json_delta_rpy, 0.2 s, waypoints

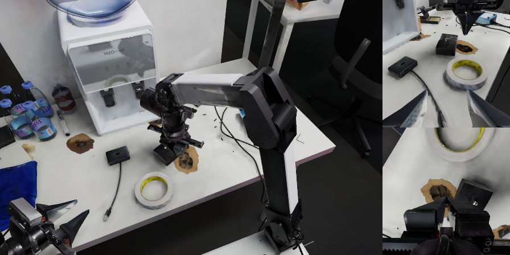R 314 -126 82, -2 -2 -100, 75 66 -3, 4. L 207 149 146, 51 -80 -32, -84 -54 1, 39. Camera -121 3 706, 61 -25 -75, -38 -92 0

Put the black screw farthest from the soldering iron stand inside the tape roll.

{"right": {"position": {"x": -44.6, "y": 87.1, "z": -10.2}, "rotation": {"roll": 0.5, "pitch": -0.8, "yaw": 5.7}, "grip": 0.00}, "left": {"position": {"x": -0.1, "y": -0.1, "z": -0.2}, "rotation": {"roll": 0.1, "pitch": -0.3, "yaw": 0.0}, "grip": 0.45}}
